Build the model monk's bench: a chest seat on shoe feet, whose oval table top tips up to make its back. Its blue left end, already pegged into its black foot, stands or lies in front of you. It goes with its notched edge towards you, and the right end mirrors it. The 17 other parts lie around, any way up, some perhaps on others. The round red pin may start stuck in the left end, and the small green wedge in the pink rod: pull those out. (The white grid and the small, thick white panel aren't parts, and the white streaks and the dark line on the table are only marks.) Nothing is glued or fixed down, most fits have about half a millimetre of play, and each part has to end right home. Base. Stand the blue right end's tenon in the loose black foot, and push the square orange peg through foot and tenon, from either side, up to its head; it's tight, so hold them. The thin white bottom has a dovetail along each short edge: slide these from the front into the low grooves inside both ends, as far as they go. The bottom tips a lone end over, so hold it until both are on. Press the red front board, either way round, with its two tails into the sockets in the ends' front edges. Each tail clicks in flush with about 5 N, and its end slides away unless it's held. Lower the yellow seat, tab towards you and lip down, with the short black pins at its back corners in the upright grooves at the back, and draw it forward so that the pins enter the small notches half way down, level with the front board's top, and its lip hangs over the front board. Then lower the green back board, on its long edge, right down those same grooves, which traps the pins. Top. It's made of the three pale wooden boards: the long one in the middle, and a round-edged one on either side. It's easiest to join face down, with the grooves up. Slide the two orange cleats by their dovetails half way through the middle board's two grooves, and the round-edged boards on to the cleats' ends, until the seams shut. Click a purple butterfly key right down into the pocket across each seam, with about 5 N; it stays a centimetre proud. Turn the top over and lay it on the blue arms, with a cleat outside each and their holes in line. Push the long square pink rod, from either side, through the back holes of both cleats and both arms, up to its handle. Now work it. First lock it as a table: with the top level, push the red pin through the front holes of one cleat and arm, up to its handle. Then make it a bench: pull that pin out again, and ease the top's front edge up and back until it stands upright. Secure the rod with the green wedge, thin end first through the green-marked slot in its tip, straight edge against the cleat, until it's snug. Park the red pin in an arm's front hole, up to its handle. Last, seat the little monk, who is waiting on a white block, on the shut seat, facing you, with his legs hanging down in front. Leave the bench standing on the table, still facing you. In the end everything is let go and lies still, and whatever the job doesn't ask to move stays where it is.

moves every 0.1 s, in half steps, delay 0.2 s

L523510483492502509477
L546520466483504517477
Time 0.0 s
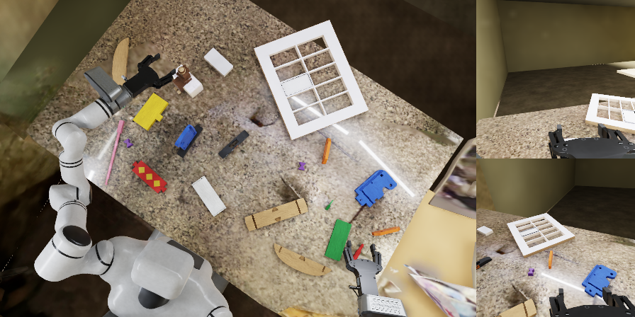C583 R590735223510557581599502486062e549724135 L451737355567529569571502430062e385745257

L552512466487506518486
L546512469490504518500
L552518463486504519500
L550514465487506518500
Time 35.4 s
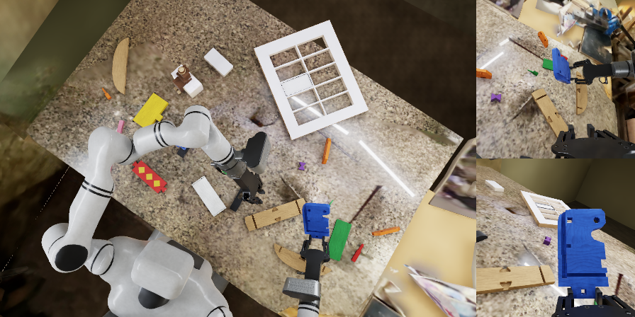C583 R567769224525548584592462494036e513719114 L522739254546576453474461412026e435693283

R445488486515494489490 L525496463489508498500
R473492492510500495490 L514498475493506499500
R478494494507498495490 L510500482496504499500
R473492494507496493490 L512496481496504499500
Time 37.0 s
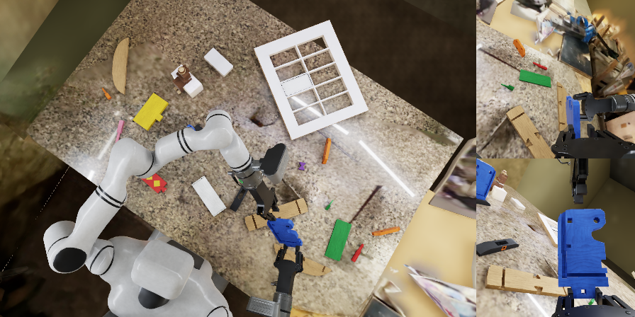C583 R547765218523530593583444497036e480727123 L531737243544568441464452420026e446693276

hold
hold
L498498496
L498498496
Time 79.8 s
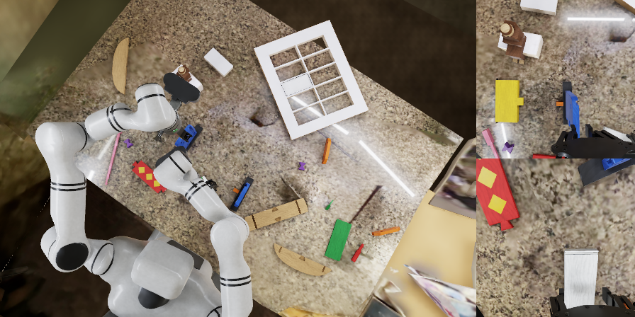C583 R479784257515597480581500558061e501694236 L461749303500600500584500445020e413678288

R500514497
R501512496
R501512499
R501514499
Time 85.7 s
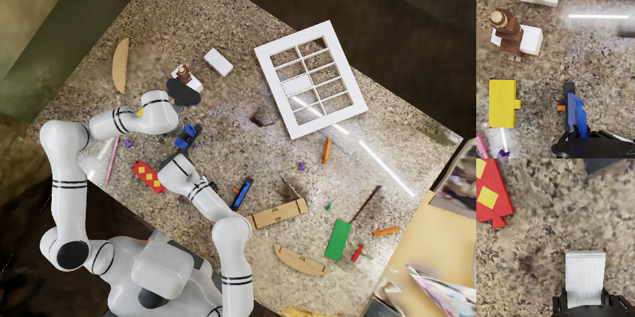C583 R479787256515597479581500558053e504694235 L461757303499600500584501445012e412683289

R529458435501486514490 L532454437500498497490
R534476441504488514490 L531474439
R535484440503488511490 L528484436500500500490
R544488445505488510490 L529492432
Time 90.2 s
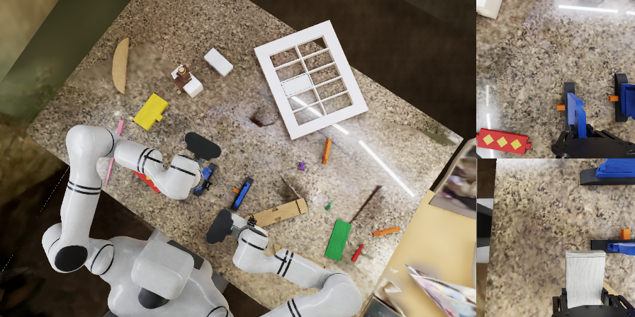C583 R511776229500600501548500588053e558685207 L475760268500600501587500451021e426682286

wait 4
R473482500487508499490 L500478500
R445464499476516500490 L500456500
R428460505479514500490 L492448515500500494500
R431466502480512498490 L482452529501500490500
R442474502483508498490 L475462534501498490500
R446494519490500493490 L466472542501498490500
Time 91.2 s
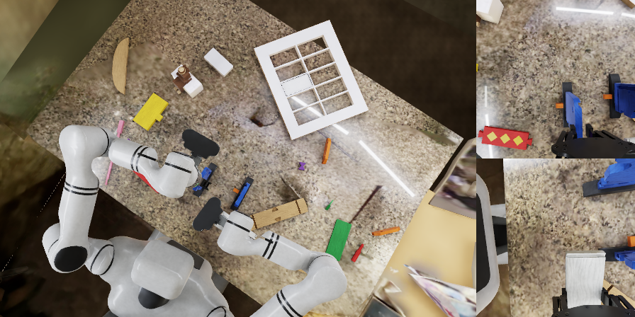C583 R501770229499599487558511581053e549683217 L474752269503600500587498450021e423679286

R445510531495496488490 L456480552501498490500
R448514531497496489490 L458486551501498490500
R458526535501490487490e417522541 L456492549501498490500
R467540543505484483490 L453494552501498490500
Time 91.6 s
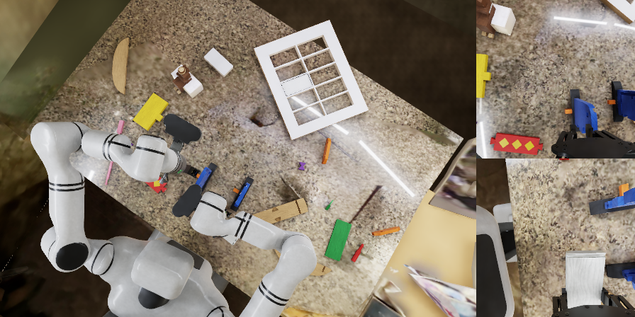C583 R490769233504598480560513579053e535683228 L468747278510599500586491450021e410677287

R469538534503484484490 L456496549501496493500e435518498
R476534530504486487490 L455498548501496493500e436522494
R483534528507488490490 L452502548500498492500
R486530525505490491490 L453504547501496493500
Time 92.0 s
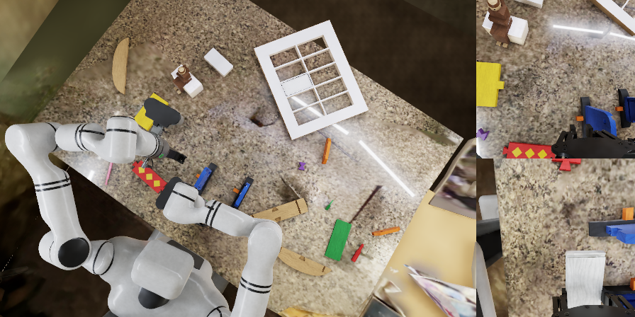C583 R484776241516597483553506584053e519687234 L460745287517599501585486449021e396680287

R489518515503494494490 L472502528501494496500
R495510509 L479500524501496496500
R500508506 L480498522
R503508505 L477500523500498497500
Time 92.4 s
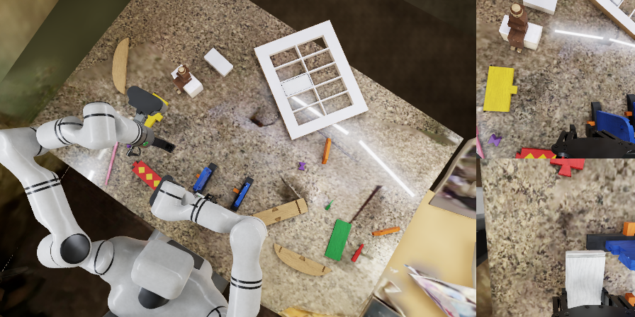C583 R482780245522597487549500587053e511689235 L453746295522598502585482450021e386682285

R502508504 L481500518
R500506503 L484500515500498497500
R500506503 L489500512
R500504503 L491500510500498497500
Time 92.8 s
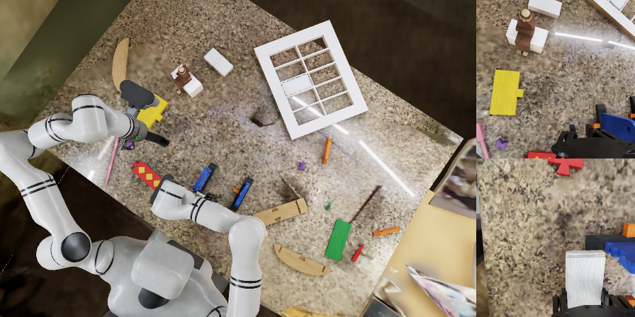C583 R482782246523597487549500587053e511690235 L449746299523597502585481450021e382683284

R502504504 L491498510
R502504504 L489498512501500499500
R500504503 L492498509
L495498506
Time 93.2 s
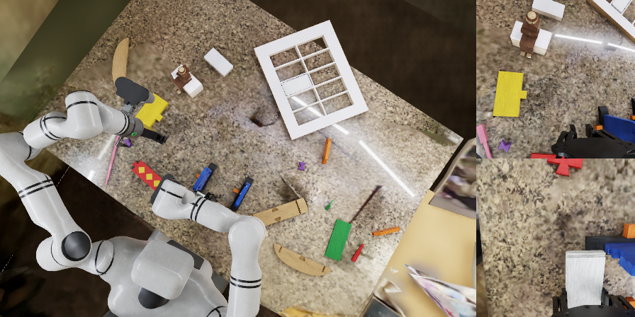C583 R482783246523597487549500587053e511690235 L447746301525597502584480450021e380684283

hold
hold
hold
hold
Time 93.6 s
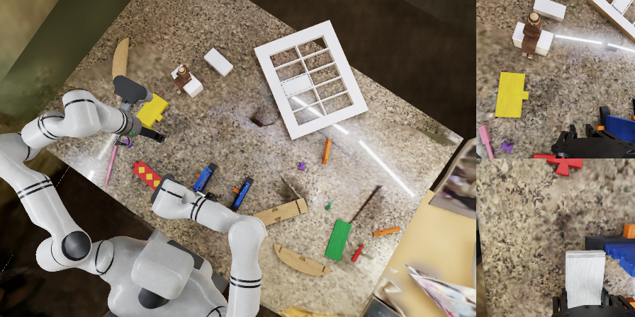C583 R482783246522597487549500587053e511691235 L446746302525597503584479450021e379684282

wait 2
R502500504499500501509
R505500507
R503500505
R503498503
R503498503
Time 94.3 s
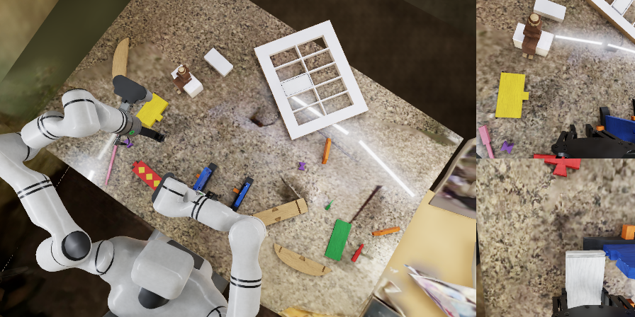C583 R483783247522597487549501587053e511691235 L446746302525597503584479450021e379683282

R503498503
R504498504
R504500504
R504500504
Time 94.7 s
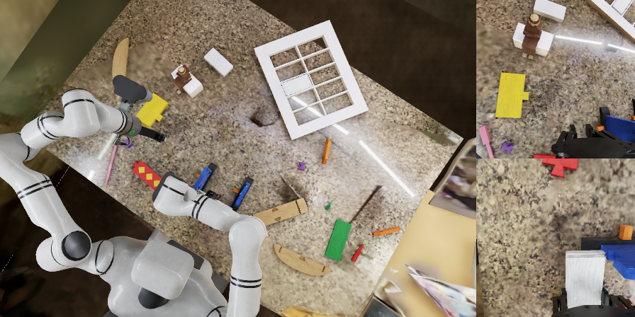C583 R483783248522597487549501587053e511691235 L446746302525597503584479450021e379683282

R506498503
R504498501
R504500504
R504500504
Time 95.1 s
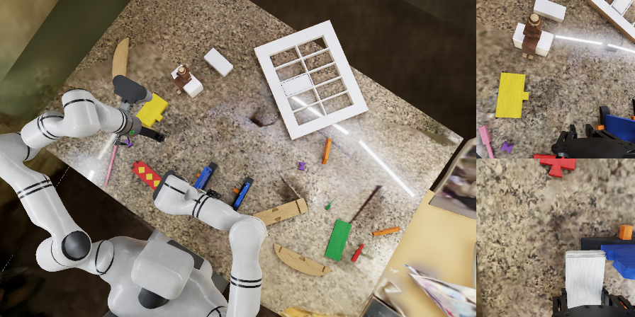C583 R483783248522597487549501587053e511691235 L446746302525597503584479450021e379683282

R504500504
R504500504
R506500505
R506500505
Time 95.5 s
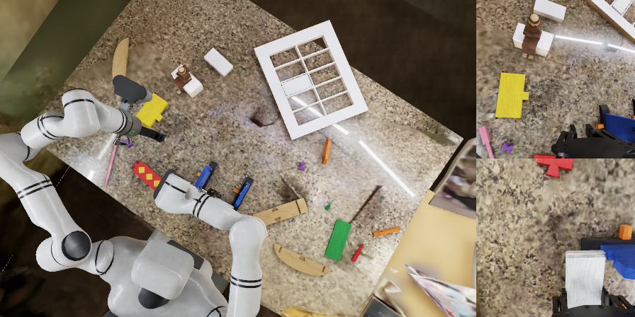C583 R484783249522597487549501587053e511691235 L446746302525597503584479450021e379683282

R507500507
R507500507
R506498505
R504498504
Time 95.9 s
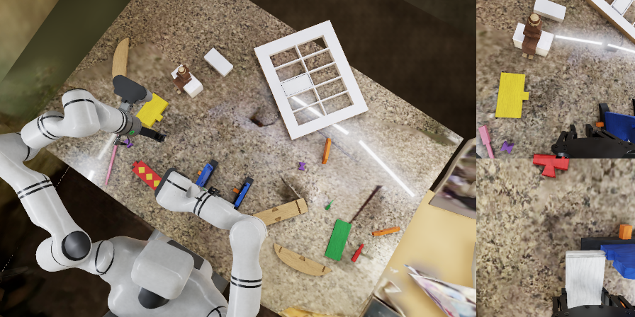C583 R485783251522597487549501587053e511691235 L446746302525597503584479450021e379683282

hold
hold
hold
hold
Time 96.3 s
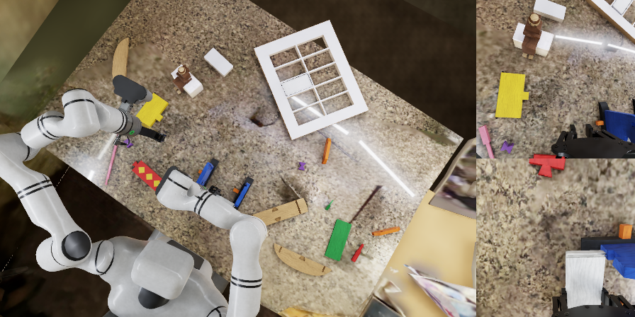C583 R485783251522597487549501587053e511691235 L446746302525597503584479450021e379683282

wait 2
R501500501
R504500501
hold
R501500501
R501500501
R503500503
R503500503
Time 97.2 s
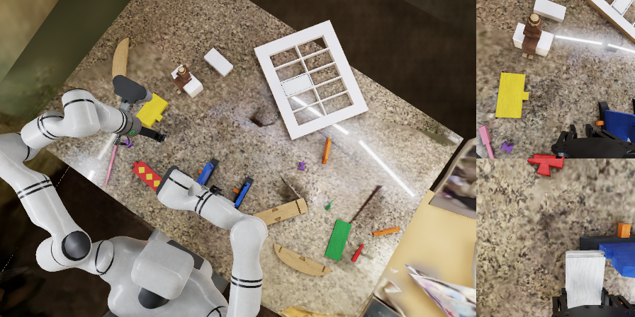C583 R486783252522597487549501587053e512691235 L446746302525597503584479450021e379683282

R502500504
R502500504
R503502503
R503502503
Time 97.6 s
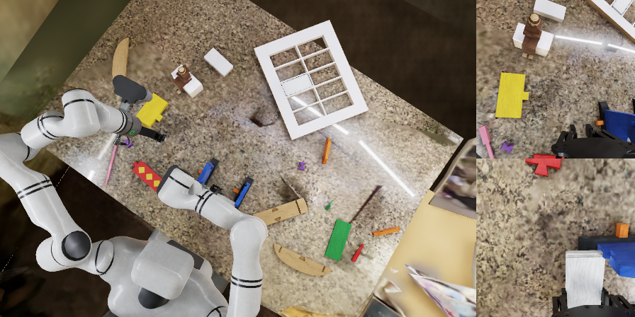C583 R486783252522597487549501587053e512691235 L446746302525597503584479450021e379683282

R503500503
R503500503
R503500503
R503502503
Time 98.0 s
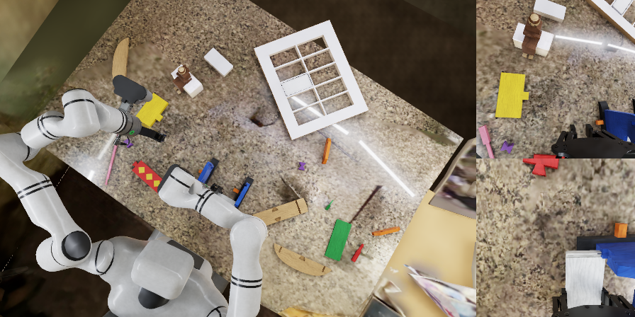C583 R486783253522597487549501587053e512691235 L446746302525597503584479450021e379683282

R503502503
R501500501
hold
hold
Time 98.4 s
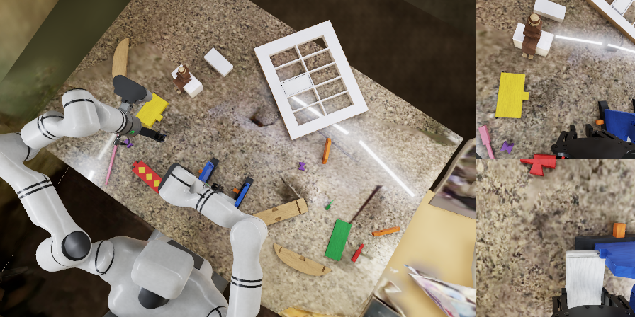C583 R487783254522597487549501587053e512691235 L446746302525597503584479450021e379683282

hold
R501502501
R502502504
R503502505
R503500505
R505502507
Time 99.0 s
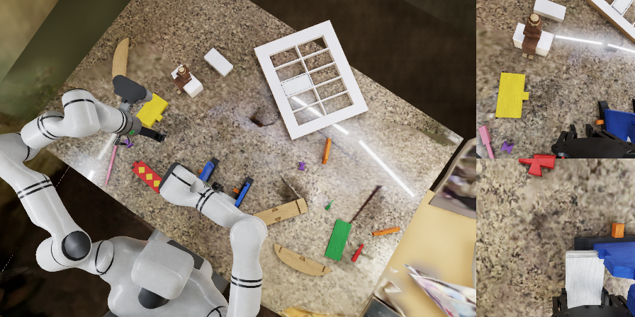C583 R487783254522597487549501587053e512691235 L446746302525597503584479450021e379683282

R503502505
hold
hold
R500500500
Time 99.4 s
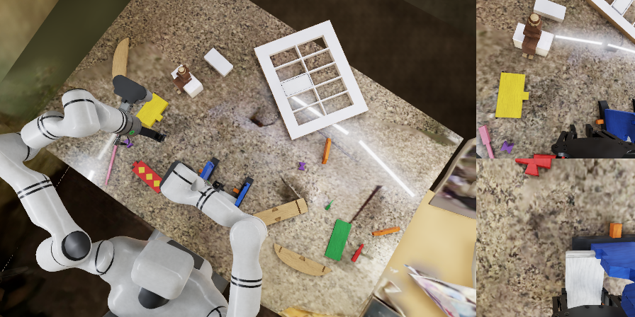C583 R488783255522597486549501587053e511691235 L446746302525597503584479450021e379683282

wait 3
R503500505500500500514
R505500510
R508500512
R505500510500498500496
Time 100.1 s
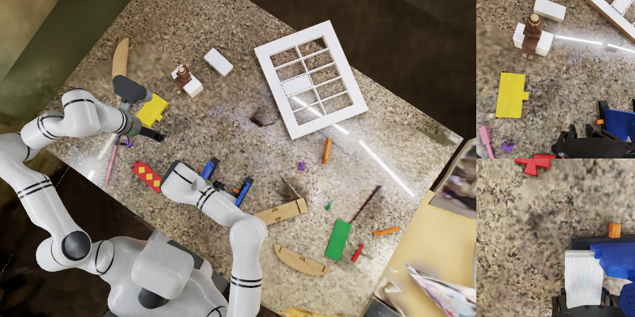C583 R488783256522597487549501587058e511691235 L446746302525597503584479450021e379683282

R505500510500498500495
R506500511
R506500514
R505502510
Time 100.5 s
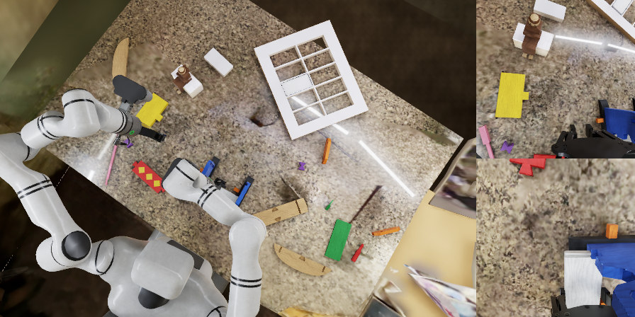C583 R489783258521597486548502588057e511692235 L446746302525597503584479450021e379683282

R505502510
R506500511
R506500514
R503500508
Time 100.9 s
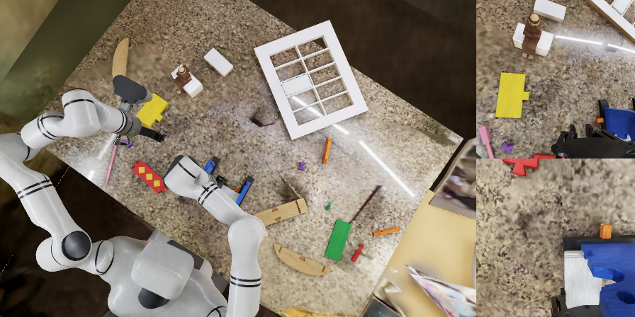C583 R490783260522597486548502588057e511692236 L446746302525597503584479450021e379683282

R503500508501498499500
R506500511
R506500514
R505500510
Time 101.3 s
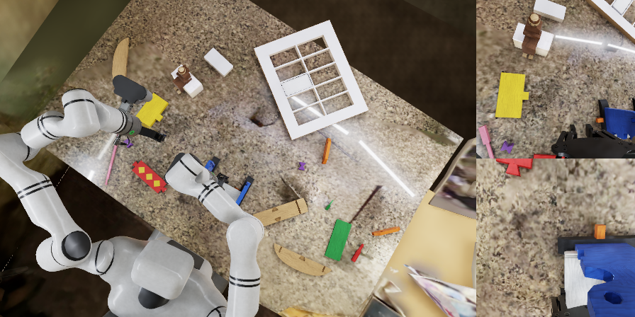C583 R491783262522597487547501588057e510692236 L446746302525597503584479450021e379683282

R503502508
R506502511
R506500514
R505500510
